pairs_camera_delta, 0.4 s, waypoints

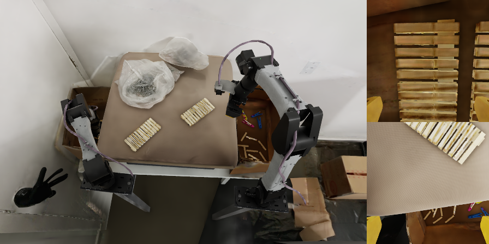R 195 -77 874, -27 43 86, 24 -83 50, 94. L -552 82 1326, -30 45 84, 11 -86 50, 86. Camera 1281, 2 -46 -89

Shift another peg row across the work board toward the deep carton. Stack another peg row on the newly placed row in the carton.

R: position x=-90 y=-11 z=+70 rotation rx=+2.8 ry=-16.7 rz=-38.0 | L: position x=+5 y=-89 z=-113 rotation rx=+1.9 ry=-1.0 rz=+0.8 grip=+1
